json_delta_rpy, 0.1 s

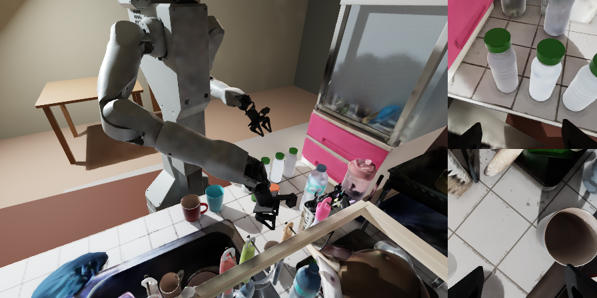R 728 -130 171, 41 15 -90, 40 -92 3, 66. L 376 274 224, 82 -1 -57, -2 -100 0, 66. Base. Camera 969 -602 822, -60 57 -56, 69 73 0

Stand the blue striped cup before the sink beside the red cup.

{"right": {"position": {"x": 6.3, "y": -6.6, "z": -7.7}, "rotation": {"roll": -0.2, "pitch": 0.2, "yaw": -0.2}, "grip": 0.74}, "left": {"grip": 0.74}}
